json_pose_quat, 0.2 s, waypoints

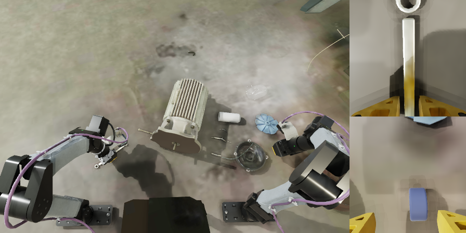R 245 -492 41, 19 8 -98, 28 -96 -2, 48. L 235 243 13, 6 -12 -99, -76 -65 3, 12. Camera -26 -16 886, 45 -2 -89, -2 -100 1
{"right": {"position": [0.245, -0.492, 0.041], "rotation": [0.025, -0.985, -0.138, -0.100], "gripper": 0.048}, "left": {"position": [0.235, 0.243, 0.013], "rotation": [0.040, 0.906, -0.418, 0.054], "gripper": 0.012}}

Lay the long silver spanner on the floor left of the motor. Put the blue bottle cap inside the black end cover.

{"right": {"position": [0.251, -0.505, 0.037], "rotation": [0.009, -0.984, -0.144, -0.108]}, "left": {"position": [0.240, 0.244, 0.018], "rotation": [0.027, 0.910, -0.407, 0.077], "gripper": 0.006}}
